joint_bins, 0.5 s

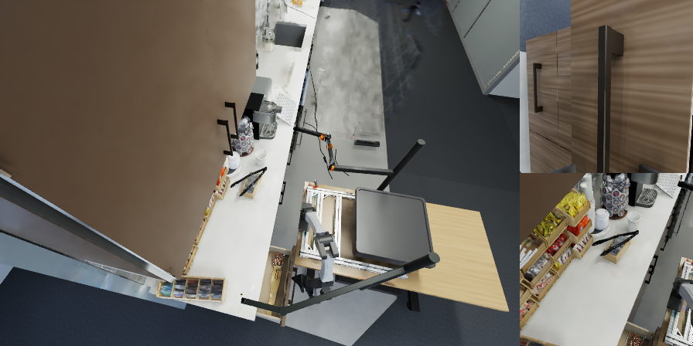R joints 111 148 87 -34 55 16, -7 379 90, 78 25 -58, 59 1 81, 66. Camera 156 680 1719, 12 -53 -84, -98 -22 0

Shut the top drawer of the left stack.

110 116 101 173 127 93 230
